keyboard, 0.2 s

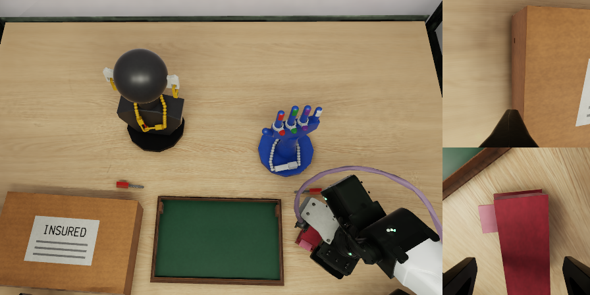R 217 798 149, -10 98 15, 58 -6 81, 69. L -460 762 171, 24 97 12, 97 -23 -7, 0. Camera 871, 1 92 40, 100 -1 0

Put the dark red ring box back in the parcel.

-
